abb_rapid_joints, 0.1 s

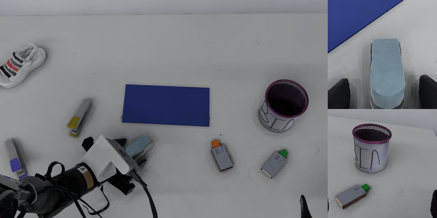R joints 4 -1 2 -1 21 -5, 175 -288 139, 96 4 -29, 7 -99 9, 88. L joints -24 109 -26 29 -49 -10, 309 79 14, 56 -63 -54, -74 -67 0, 59. Camera 1 8 868, 44 0 -90, -1 -100 0
T_ROB_R: MoveAbsJ [3.9,-1.0,1.6,-0.9,20.7,-4.7], vmax, fine, tool0;
T_ROB_R: g_MoveTo 88.4;
T_ROB_L: MoveAbsJ [-24.1,109.2,-26.1,29.5,-48.5,-10.3], vmax, fine, tool0;
T_ROB_L: g_MoveTo 58.7;

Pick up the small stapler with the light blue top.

T_ROB_L: MoveAbsJ [-24.0,109.6,-26.3,29.7,-49.5,-9.7], vmax, fine, tool0;
T_ROB_L: g_MoveTo 53.7;
